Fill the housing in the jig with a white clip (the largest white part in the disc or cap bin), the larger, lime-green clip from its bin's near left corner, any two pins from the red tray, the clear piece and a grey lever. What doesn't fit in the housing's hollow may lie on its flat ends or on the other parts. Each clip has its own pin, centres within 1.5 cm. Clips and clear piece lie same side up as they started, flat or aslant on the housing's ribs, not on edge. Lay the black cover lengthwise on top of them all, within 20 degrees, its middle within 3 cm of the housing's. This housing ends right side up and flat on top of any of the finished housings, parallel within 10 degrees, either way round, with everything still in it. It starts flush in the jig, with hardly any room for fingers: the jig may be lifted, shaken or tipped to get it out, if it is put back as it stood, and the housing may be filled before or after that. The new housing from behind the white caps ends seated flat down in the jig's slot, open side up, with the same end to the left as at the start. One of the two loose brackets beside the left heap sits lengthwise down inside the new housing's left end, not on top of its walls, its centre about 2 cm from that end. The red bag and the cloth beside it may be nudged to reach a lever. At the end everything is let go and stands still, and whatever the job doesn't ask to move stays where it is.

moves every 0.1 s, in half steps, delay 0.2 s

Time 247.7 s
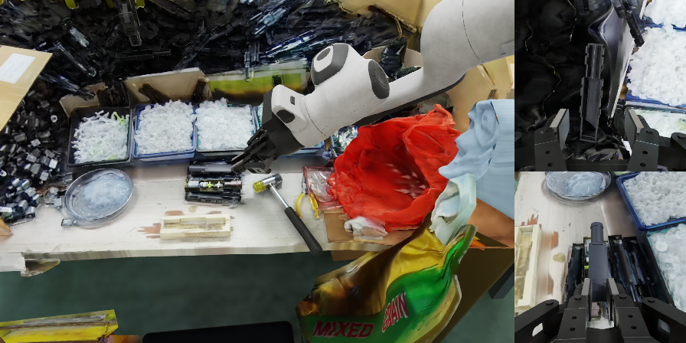C546 R487663409425566504504499600014e601573370 L431619468498599517521517404050e398565342

R492526490497494503490
R492528488497492503490
R495528487498492504490
R494522489498492504490
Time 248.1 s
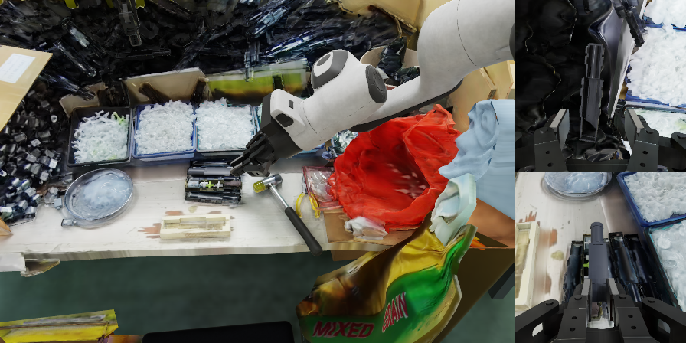C546 R486666410424565504504499600014e600575370 L431619468498599517521517404050e398565342

R493516490498494504490
R493510492498494504490
R494508493498496504490
R494508495498496504490
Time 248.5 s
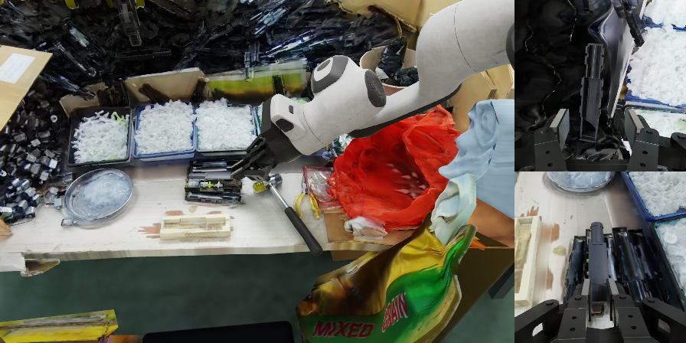C546 R486668409424565503503499600014e600576371 L431619468498599517521517404050e398565342

R494508493498496504490
R494508493
R496508494
R497504497
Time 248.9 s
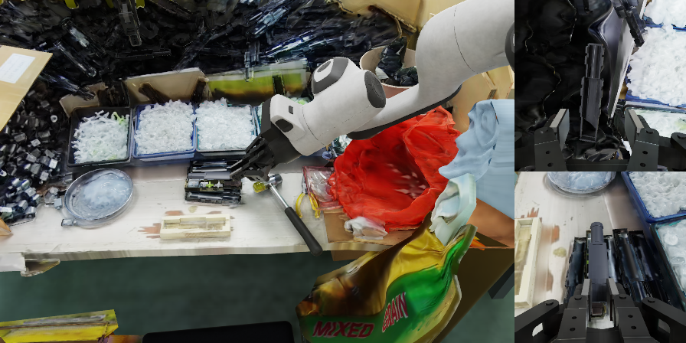C546 R486668409424565503503499600014e600577371 L431619468498599517521517404050e398565342

hold
hold
hold
hold
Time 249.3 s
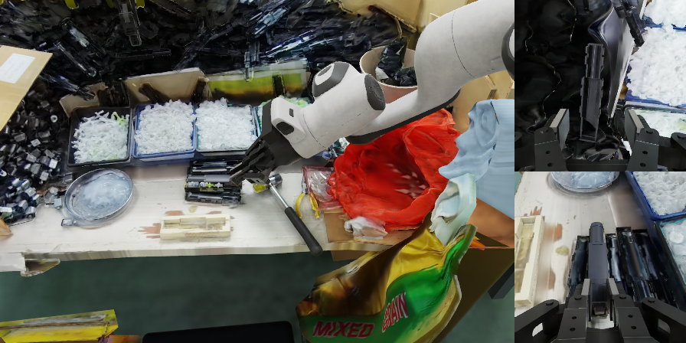C546 R486669408423564501501500600014e600579371 L431619468498599517521517404050e398565342

hold
hold
R504500500
R504500500
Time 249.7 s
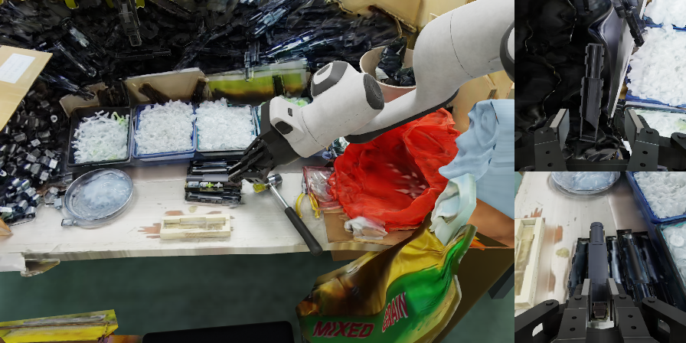C546 R485669408423564501501499600014e599579371 L431619468498599517521517404050e398565342

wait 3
R503500499
R500504500
R500506500
R500510500
R501512498
R499514497
R499516497
R497518497
R496516498e493508501
R496514498e491506500
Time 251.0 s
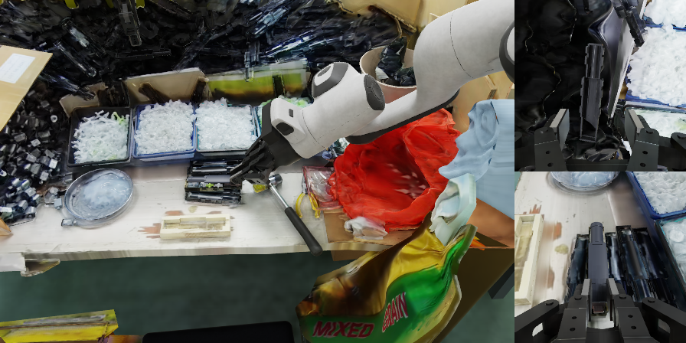C546 R486670408424564501501500600014e599579371 L431619468498599517521517404050e398565342

R496510498
R498508495
R499504493
R499502493
